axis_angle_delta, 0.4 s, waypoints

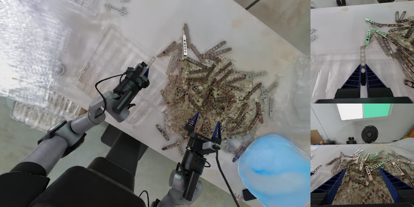R 435 -222 181, 95 13 -29, 13 -99 -4, 103. L 475 136 41, 75 -6 -66, -8 -100 -1, 15. Camera 449 70 756, -15 -10 -98, 54 -84 0

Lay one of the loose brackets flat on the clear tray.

left position: -2.4 -1.4 -2.5; rotation: -0.10 0.01 0.99 5.3; gripper: 0.0
